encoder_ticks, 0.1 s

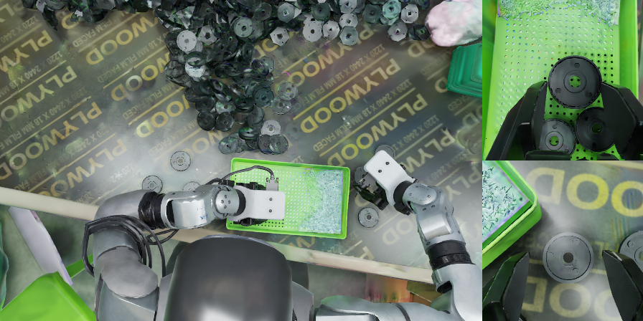R joints -19 -73 32 6 36 16 40, 232 -253 24, 30 39 -87, 77 -64 -2, 55. L joints -44 30 -55 -39 -29 79 -17, 149 -45 54, 2 -59 -81, -100 -4 1, 42. Camera 147 18 878, 10 0 -99, 11 -99 2
1832,1222,2417,2112,2461,2225,2505,55,1550,2387,1426,1604,1716,2943,1857,42

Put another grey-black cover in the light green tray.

1830,1216,2413,2120,2460,2226,2504,56,1544,2386,1423,1603,1716,2932,1852,27
